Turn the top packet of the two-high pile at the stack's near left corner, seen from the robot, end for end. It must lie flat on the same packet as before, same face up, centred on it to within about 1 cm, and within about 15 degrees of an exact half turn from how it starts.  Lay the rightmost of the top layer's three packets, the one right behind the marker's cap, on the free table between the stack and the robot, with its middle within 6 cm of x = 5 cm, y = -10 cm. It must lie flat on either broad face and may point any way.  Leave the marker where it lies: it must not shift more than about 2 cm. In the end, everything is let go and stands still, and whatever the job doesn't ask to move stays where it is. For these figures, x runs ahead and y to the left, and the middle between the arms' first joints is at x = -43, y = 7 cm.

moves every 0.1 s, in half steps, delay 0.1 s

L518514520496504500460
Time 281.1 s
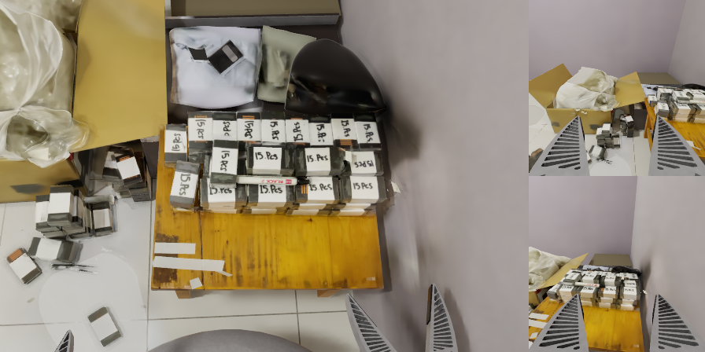C567 R567678277492535593599493512119e566627115 L435679261489538592599498513119e452626101

L535528541494508501460
L538526549494510501461
L538528549494512501485
L538530551494512503494
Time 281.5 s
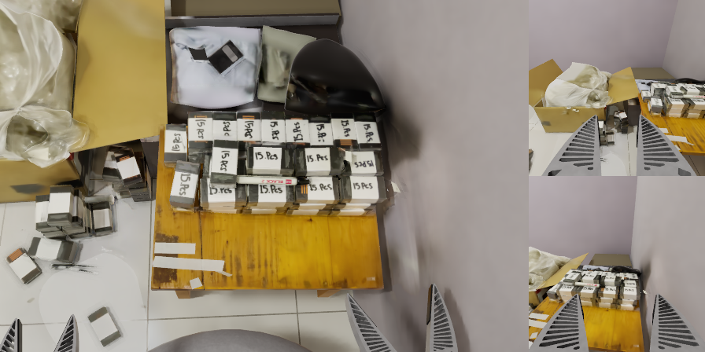C567 R567678277492535593599493512119e566627115 L444685269496543590600498506058e448637107

L538528551494510503500
L536528551494510501500
L536528551494510501500
L536528551494510501500
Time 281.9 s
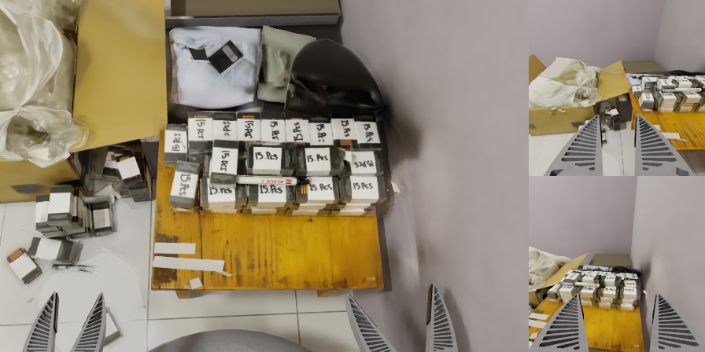C567 R567678277492535593599493512119e566627115 L453692279502548588600499498058e443651119

L536528551494510503500
L538530553494510503500
L534528550494510501500
L532528550494510501500
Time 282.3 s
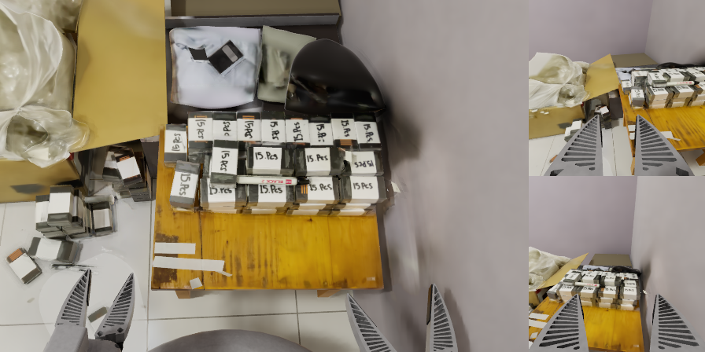C567 R567678277492535593599493512119e566627115 L461699288508553585600499491058e440662134

L540528553494510501500
L538526551494510501500
L534528550494510501500
L536532553494510501500
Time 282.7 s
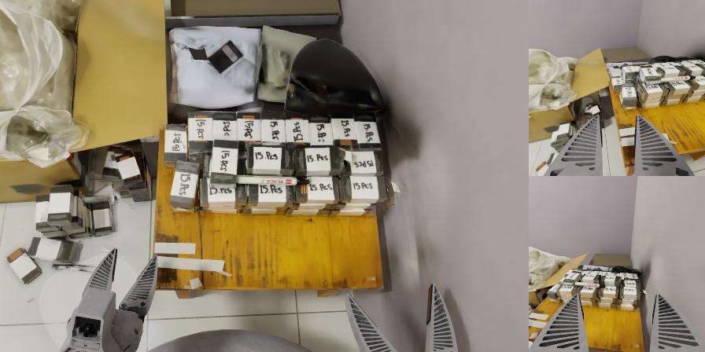C567 R567678277492535593599493512119e566627115 L469706298514557581599499483058e438668149

L534530552496508502500
L532530554496506502500
L528534554496506502500
L522532551498506502500
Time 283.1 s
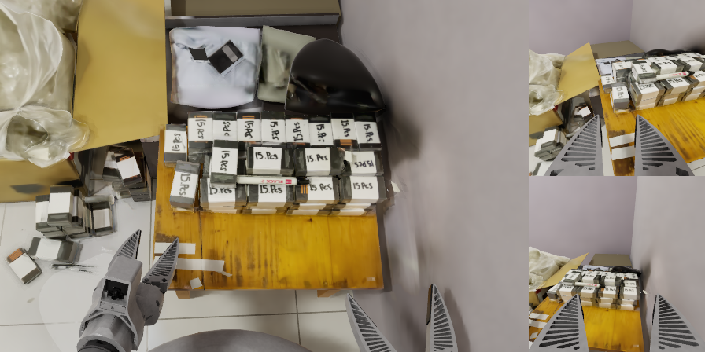C567 R567678277492535593599493512119e566627115 L477713308518560578598499478058e438672162

L514518534
L509514529
L509516527
L507516527
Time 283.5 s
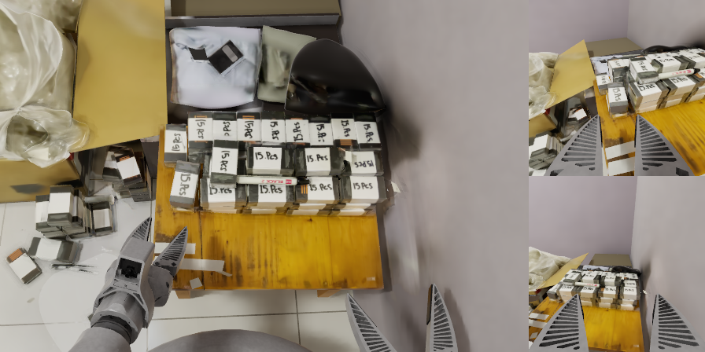C567 R567678277492535593599493512119e566627115 L479718314520561577597499476058e438673169

L505512525500500500500
L502510520
L502506516
L505506513
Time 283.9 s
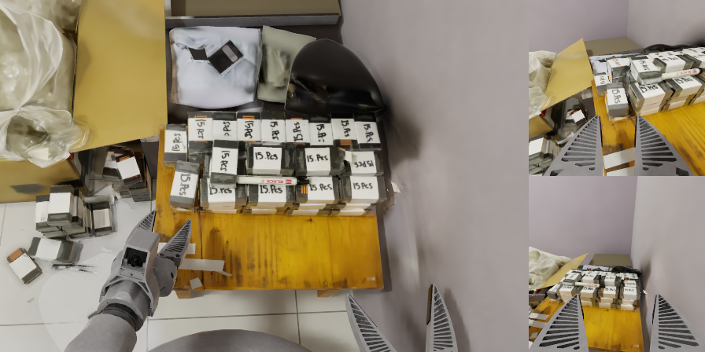C567 R567678277492535593599493512119e566627115 L480720318520561577597498476058e439673173

L503506510
L501506512
L501504512
L501504512500500502500
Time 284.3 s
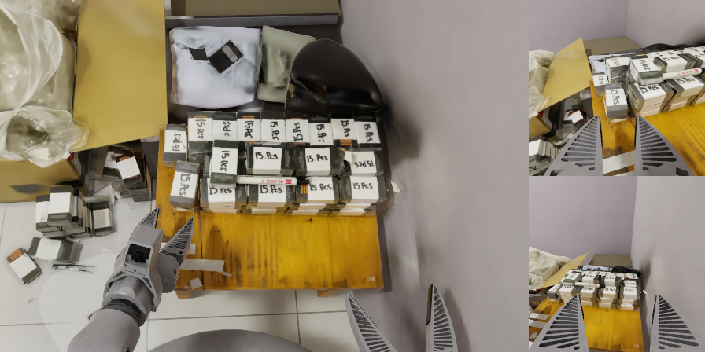C567 R567678277492535593599493512119e566627115 L481721319520561577597498476058e439673174

L499502508
L498500504
L496502502
L496502500
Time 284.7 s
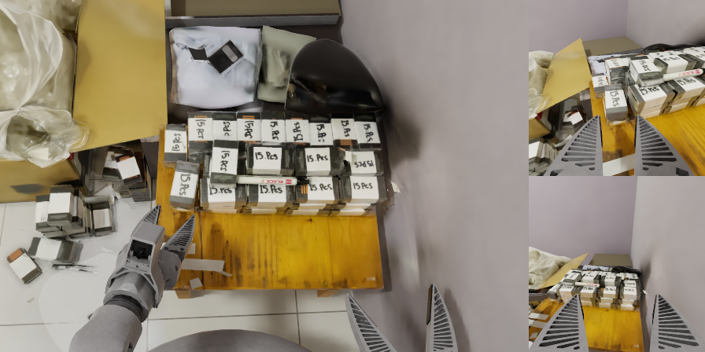C567 R567678277492535593599493512119e566627115 L481722320520561577597499476058e439673176

hold
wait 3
L502514516
L502528532
L501516526
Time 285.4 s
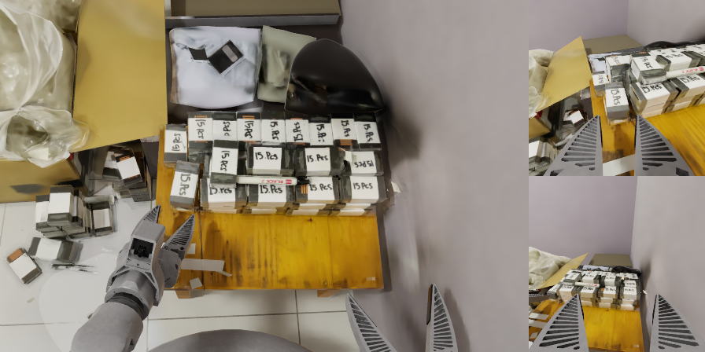C567 R567678277492535593599493512119e566627115 L481725323519562576597499476058e439673177

L503510523
L505514523
L505512525
L505510523
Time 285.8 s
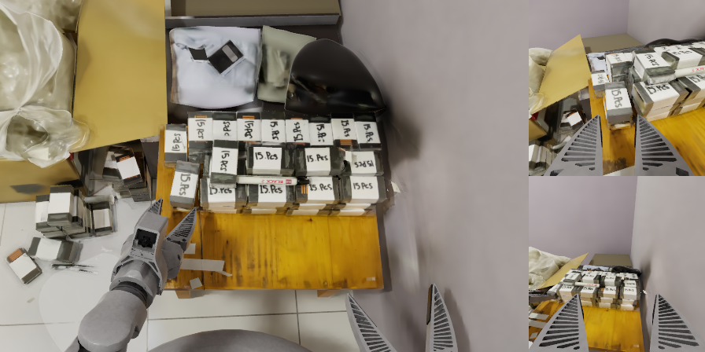C567 R567678277492535593599493512119e566627115 L482728327519562576597499476058e440673181

L502506520
L500504518
L501500512
L501498512
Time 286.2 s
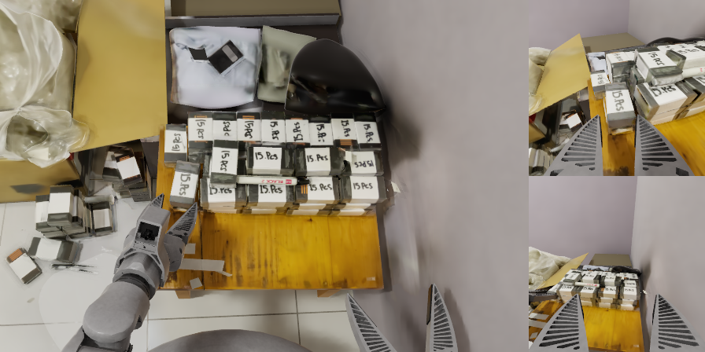C567 R567678277492535593599493512119e566627115 L482730329519562576597499476058e440673184

L499498512
L499498512
L503498512
L505498513
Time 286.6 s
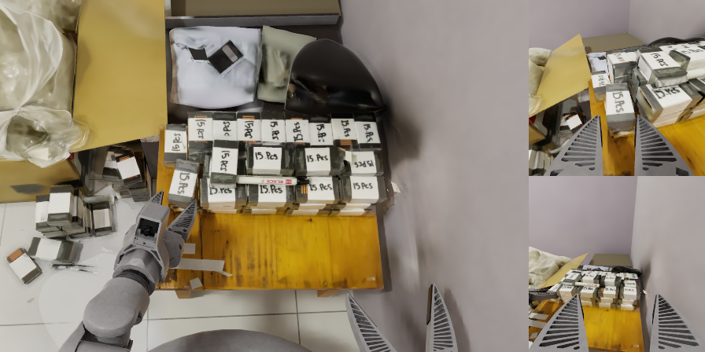C567 R567678277492535593599493512119e566627115 L481730331519562576597499476058e440673186

L505496513
L505496511
L503496506
L503496504
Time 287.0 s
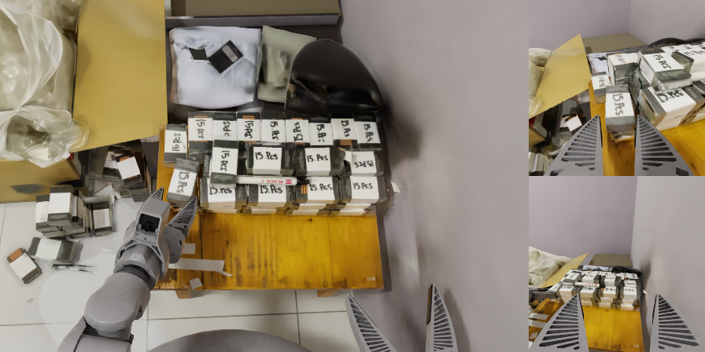C567 R567678277492535593599493512119e566627115 L482730333519562577597499477058e441672187

L504498502
L504498502
L504498502
L504498500
hold
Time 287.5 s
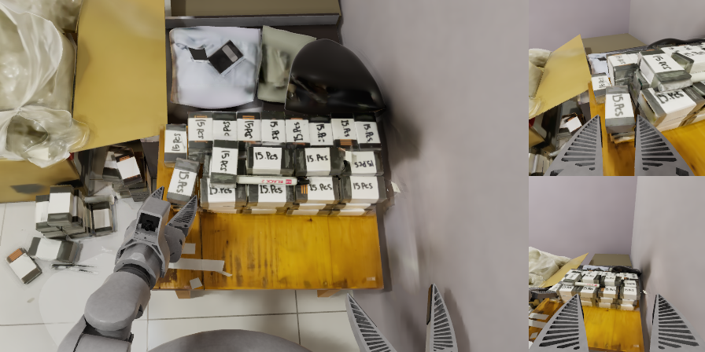C567 R567678277492535593599493512119e566627115 L482730333519561577597499476058e441672187

hold
L502498500498500500460
L502500500498500500460
L500500500500500500460
L500500500500500500460
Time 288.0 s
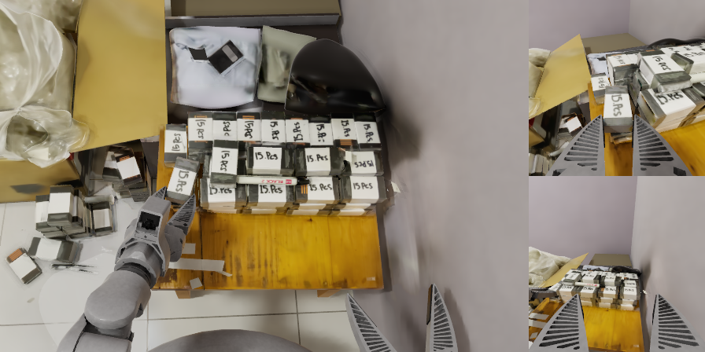C567 R567678277492535593599493512119e566627115 L482730333519561577597499476049e440672187

L500500498500500500460
L485484478
L469466458
L473478438498506500490
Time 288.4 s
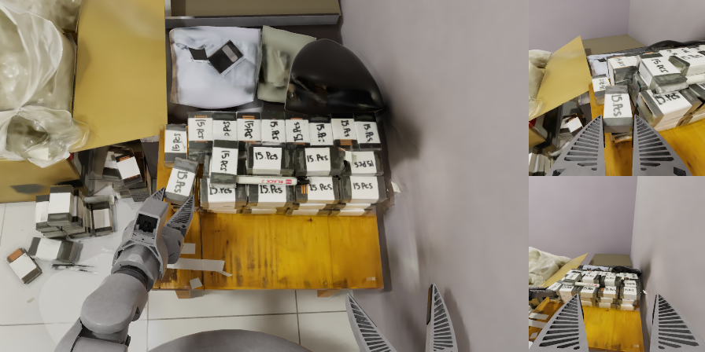C567 R567678277492535593599493512119e566627115 L479726330519561577597499476049e438672183

L489498426498512500490
L492506420498512500490
L494504451500506500490
L500506452500514500490
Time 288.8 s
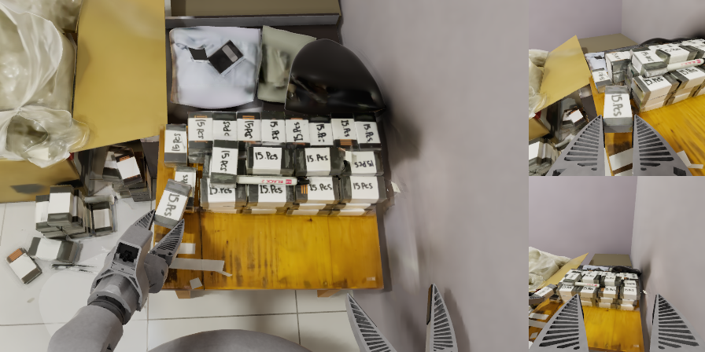C567 R567678277492535593599493512119e566627115 L478726317525562575595499469049e431671173

L506506436500524500490
L498506449500518502490
L504508470500522500490
L512508481500532500490
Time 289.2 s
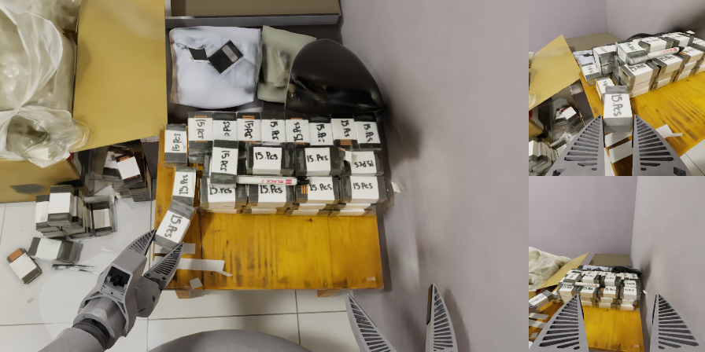C567 R567678277492535593599493512119e566627115 L480726307537561570589498455049e423667168

L507512489502536502490
L508508497502538502490
L510508501502538500490
L507504507502538500490
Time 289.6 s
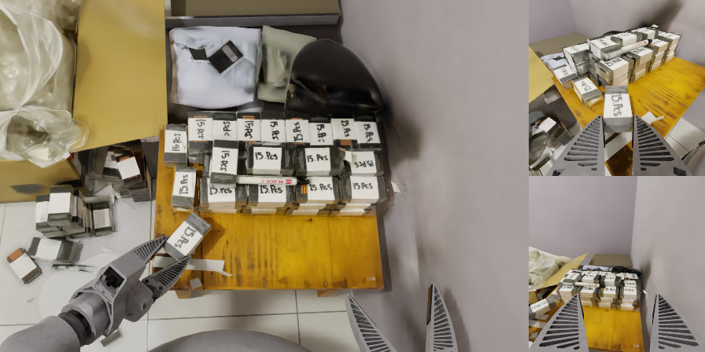C567 R567678277492535593599493512119e566627115 L484729304555561557573498432049e412661175

L507504507502536502490
L505502511502536502490
L506502513502536500490
L504500517504536500490
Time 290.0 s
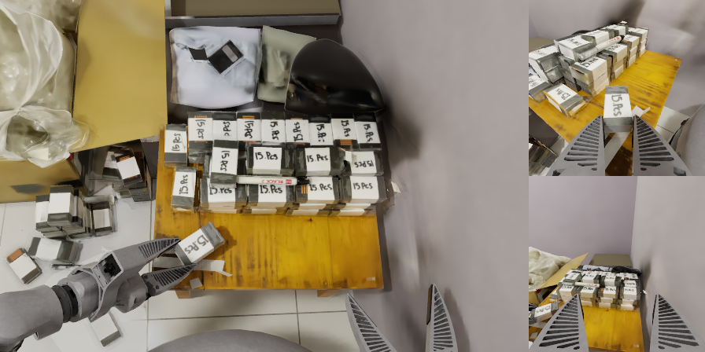C567 R567678277492535593599493512119e566627115 L489732302569561539551497414049e407656189

L504500517504536500490
L506500517504536502490
L508500519504536500490
L510498519504534500490
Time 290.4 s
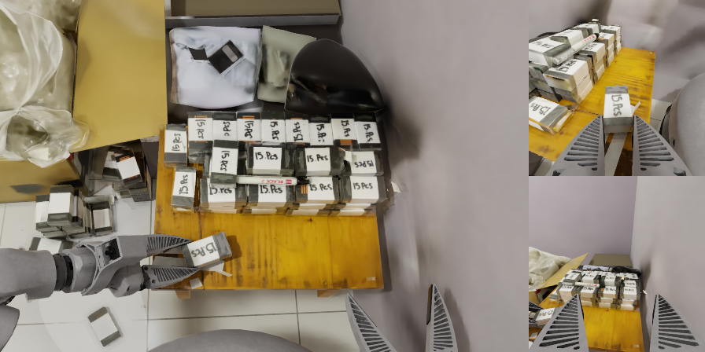C567 R567678277492535593599493512119e566627115 L491734301577561518526497403049e408651205

L504494521504520500490e512466570
L502494518504508500490e503472545
L492500517504504500490
L497504512
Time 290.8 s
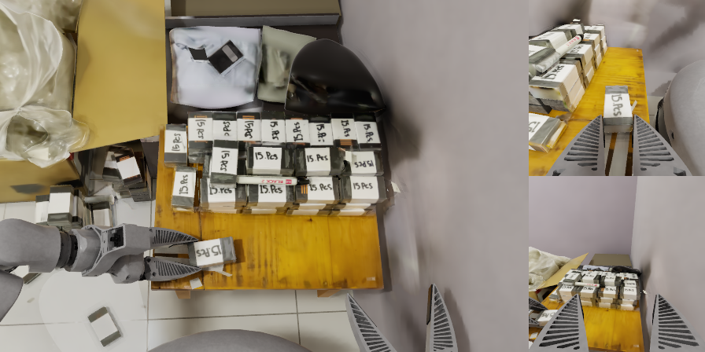C567 R567678277492535593599493512119e566627115 L492735302578561511515498401049e411646217

L503504506500504498490
L504506502500506500490e509484529
L501504506e503480527
L494496515
